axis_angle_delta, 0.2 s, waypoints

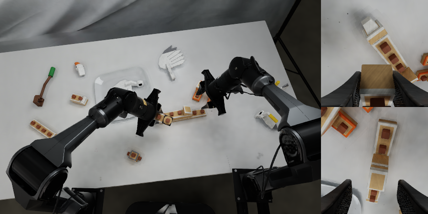R 298 -165 127, 4 40 -92, -98 -17 -12, 51. L 258 7 122, 8 -38 -92, 84 -47 27, 31. Camera -20 -13 840, 40 1 -92, -11 -99 -6

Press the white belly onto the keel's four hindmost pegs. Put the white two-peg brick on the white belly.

right position: 0.0 0.0 0.0; gripper: 5.2
left position: 0.7 -0.8 0.1; rotation: -0.31 0.45 0.84 12.6; gripper: 0.0
